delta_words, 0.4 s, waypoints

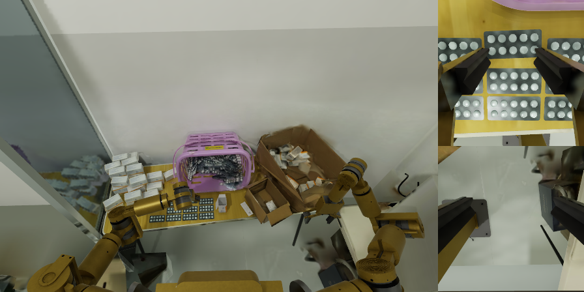R 454 1101 449, 0 100 -2, 100 0 0, 91. L -181 1206 615, -3 95 30, 100 1 6, 56. Camera 1234, -1 76 65, 100 1 0

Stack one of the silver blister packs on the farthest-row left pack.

L right 1 down 5 near 1 tipaway 0 close 6
